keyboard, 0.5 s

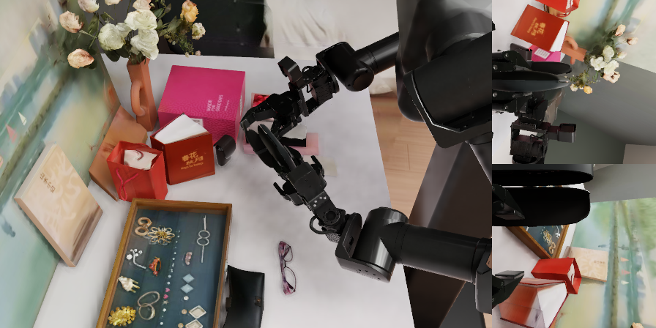R 13 861 925, -79 31 -53, -54 6 84, 71. L 81 810 798, -45 0 90, 81 -42 40, 25. Camera 1035, 0 72 69, 100 0 0

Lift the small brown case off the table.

R> d20 r3 w42 i9 q5 l8 x14 L> f4 s7 k2 e2 j8 x25
